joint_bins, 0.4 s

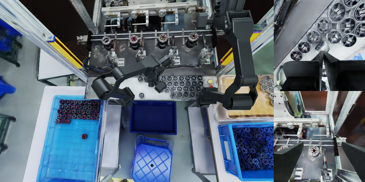R joints 0 69 73 -44 -1 0, 349 -219 416, 77 2 -64, 2 -100 -1, 86. L joints -53 75 42 -58 0 -8, 110 77 177, -2 3 -100, -71 -70 -1, 0. Camera -187 64 1022, 28 11 -95, 3 -99 -11

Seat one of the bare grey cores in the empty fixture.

128 128 128 128 128 128 255 128 129 126 132 128 127 0
